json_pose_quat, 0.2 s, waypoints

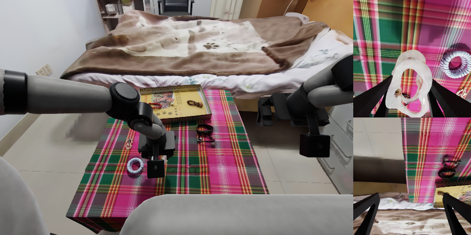R 348 -200 216, 32 -1 -95, 2 100 -1, 89. L 332 121 69, -1 0 -100, -7 100 0, 46. Base. Camera 64 62 528, 70 1 -72, 0 -100 -1
{"right": {"position": [0.348, -0.200, 0.216], "rotation": [0.162, 0.008, 0.987, -0.005], "gripper": 0.089}, "left": {"position": [0.332, 0.121, 0.069], "rotation": [0.004, 0.037, -0.999, 0.001], "gripper": 0.046}, "base": [0.000, 0.000, 0.000]}

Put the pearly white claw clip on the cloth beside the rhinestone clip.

{"left": {"position": [0.352, 0.136, 0.069], "rotation": [0.005, 0.036, -0.999, 0.005], "gripper": 0.040}}
